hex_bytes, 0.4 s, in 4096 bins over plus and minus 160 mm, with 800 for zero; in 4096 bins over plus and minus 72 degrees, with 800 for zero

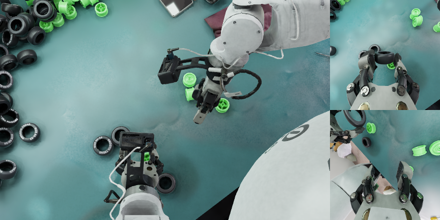R 81 854 245, -29 84 -45, 20 52 83, 65. L -60 883 163, -7 60 79, 99 12 0, 49. Camera 961, 0 96 28, 100 0 0

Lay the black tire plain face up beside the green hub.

92F6738DB9648A284874896DB578707549CF7E7AF2
